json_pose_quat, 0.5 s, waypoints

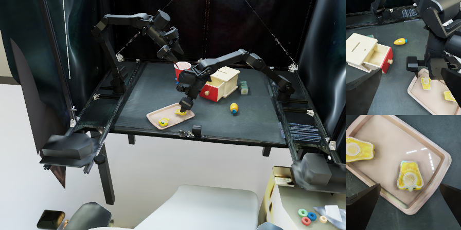R -176 75 63, 10 40 -91, 97 -26 -1, 86. L -76 115 287, -16 -75 -64, -97 23 -2, 86. Camera -1344 37 872, 80 7 -60, 9 -100 0
{"right": {"position": [-0.176, 0.075, 0.063], "rotation": [0.134, -0.775, -0.595, -0.164], "gripper": 0.086}, "left": {"position": [-0.076, 0.115, 0.287], "rotation": [0.324, 0.561, -0.713, 0.270], "gripper": 0.086}}

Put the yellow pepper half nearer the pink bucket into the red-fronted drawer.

{"right": {"position": [-0.169, 0.095, 0.022], "rotation": [0.131, -0.761, -0.615, -0.159], "gripper": 0.070}}
